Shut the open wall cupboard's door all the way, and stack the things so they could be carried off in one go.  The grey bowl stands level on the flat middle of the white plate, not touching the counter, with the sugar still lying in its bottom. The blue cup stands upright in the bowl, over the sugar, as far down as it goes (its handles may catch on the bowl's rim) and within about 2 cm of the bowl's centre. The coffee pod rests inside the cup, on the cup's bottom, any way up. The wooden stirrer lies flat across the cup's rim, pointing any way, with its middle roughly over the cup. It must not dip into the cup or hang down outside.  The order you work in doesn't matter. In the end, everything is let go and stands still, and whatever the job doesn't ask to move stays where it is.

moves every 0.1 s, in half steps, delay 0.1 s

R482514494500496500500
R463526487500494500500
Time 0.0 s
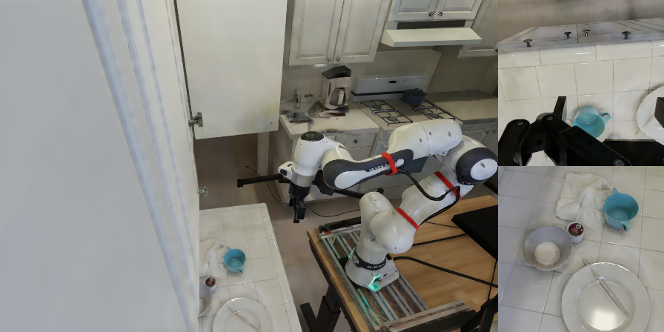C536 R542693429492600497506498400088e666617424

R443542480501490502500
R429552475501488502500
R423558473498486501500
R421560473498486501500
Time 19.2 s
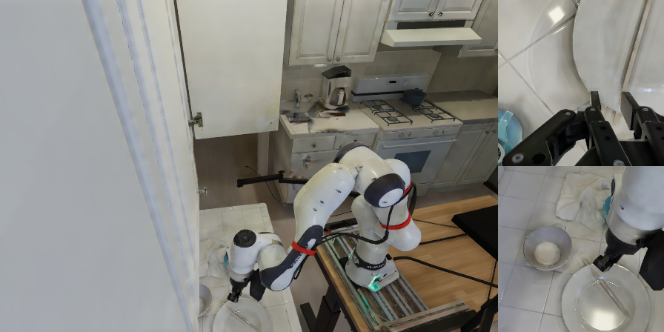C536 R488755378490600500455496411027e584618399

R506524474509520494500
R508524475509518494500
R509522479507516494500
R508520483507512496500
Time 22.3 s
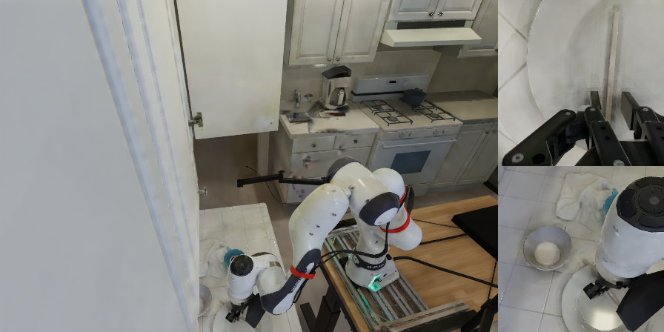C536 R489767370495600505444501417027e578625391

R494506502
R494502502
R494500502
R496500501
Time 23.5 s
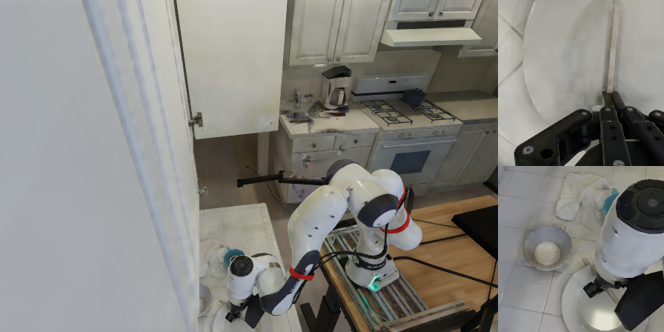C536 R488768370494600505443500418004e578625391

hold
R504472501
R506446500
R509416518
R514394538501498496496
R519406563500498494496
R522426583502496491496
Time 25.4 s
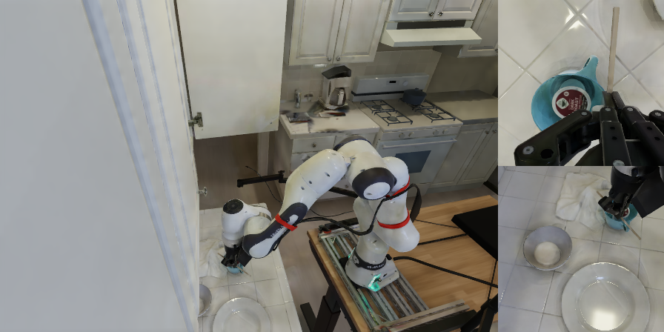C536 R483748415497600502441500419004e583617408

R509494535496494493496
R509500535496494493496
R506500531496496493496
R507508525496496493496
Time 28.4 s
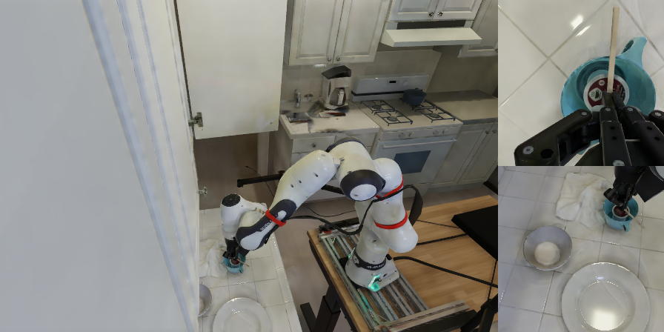C536 R484755423501600500443500418004e578620410

R496502501501500502520
R496502501501500502519
R496502501501500502510
R501472502
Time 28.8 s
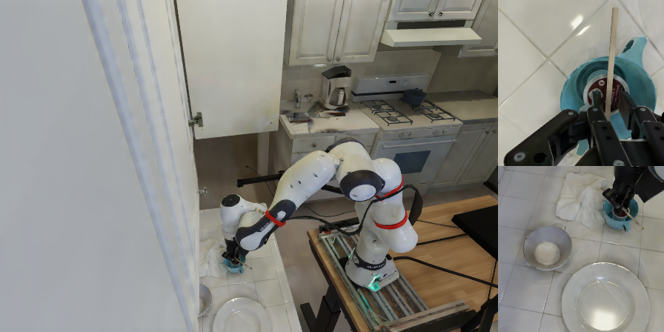C536 R484755423501600500443500418024e578620410

R504444501
R494426485497500505500
R486416469491500506500
R473434451488500509505
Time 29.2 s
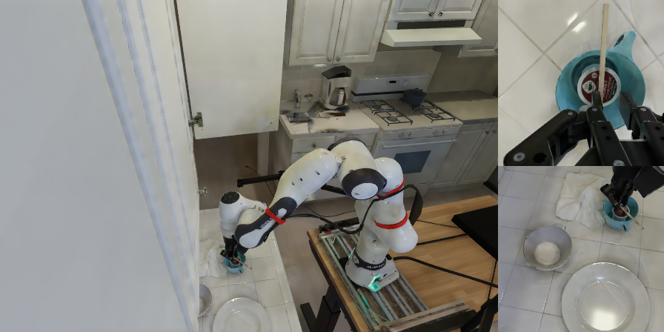C536 R481749422498600498443497418024e580619410

R463458437484500510505
R457482429482500511506
R453496430482500511500
R444504436482500511500
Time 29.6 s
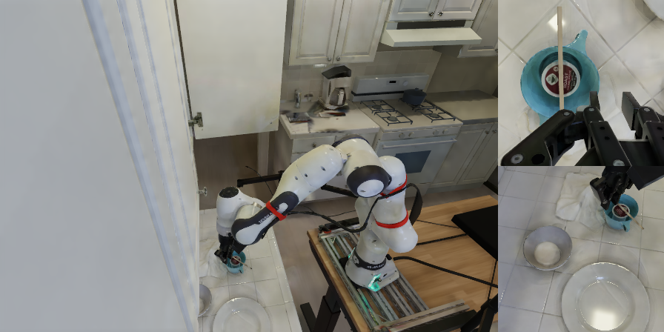C536 R475743411493599488444486419031e581618410

R437508440483502513500
R431510442485502514500
R430512444487502514500
R447512462492500510500
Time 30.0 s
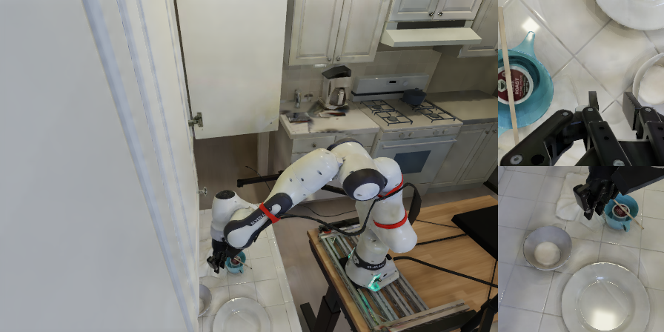C536 R467743401488597478445475421031e577621409

R453520469494500510500
R459524476496502509500
R463526477496502507500
R468524479498502507500
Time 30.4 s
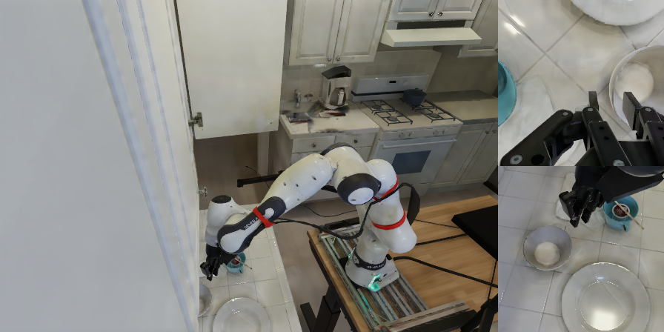C536 R462746395485595474446470422031e573624408

R472524487500502506500
R477522492
R482522494
R484520496
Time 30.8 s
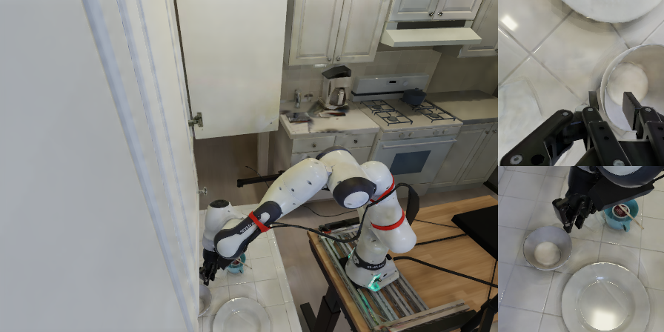C536 R459749393484595473446468422031e570626407

R484520496
R484520496
R485518498
R487514499
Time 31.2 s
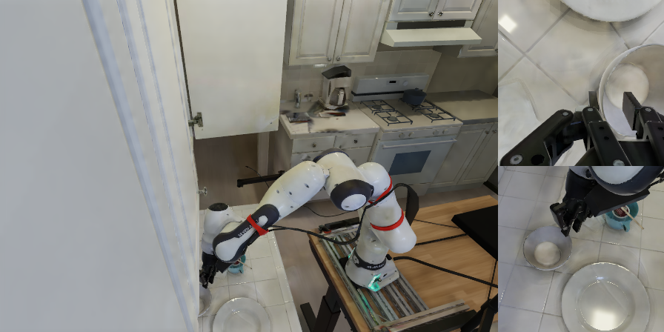C536 R458751391484595473446468422031e569628407

R490508503
R491504504
R493502504
R493502504
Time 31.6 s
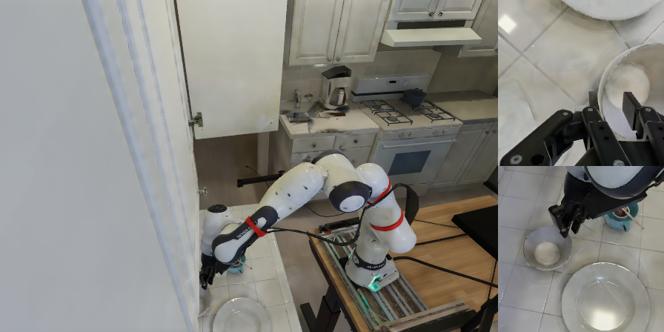C536 R457752391484595473446468422031e568629407

R495502503
R495502503
R495504503
R495504503
R497504503
R497504503
R495502503
R495502503
R495502503
R492516502
R490526503
R492528500
R490528501
R490524501
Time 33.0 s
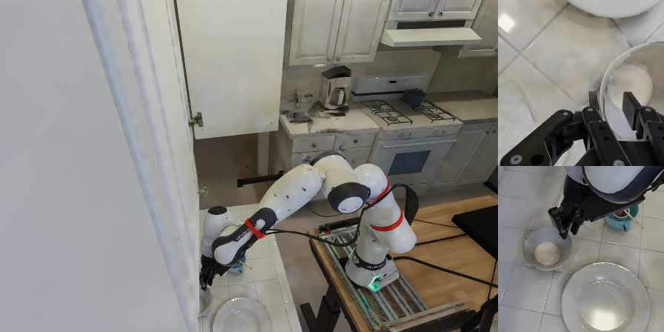C536 R457755391483595473446468422031e566630406

R489522499
R490518501
R491518498
R491518498
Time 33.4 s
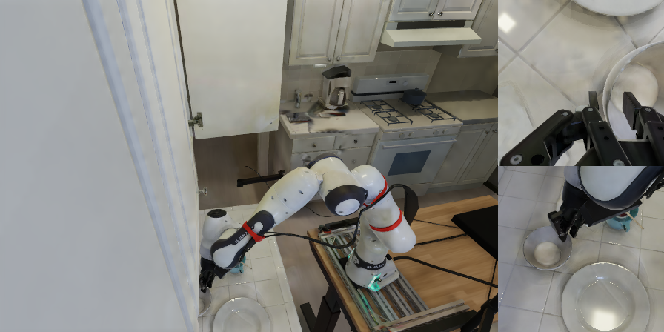C536 R456758391483595473446468422031e565632406

R491516498
R492512500
R494508502
R494504502
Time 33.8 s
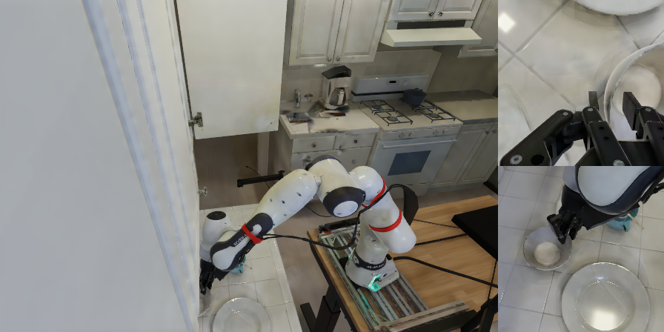C536 R456760390483595473446468422031e564633406

R494502502
R496500501
R496500501
hold
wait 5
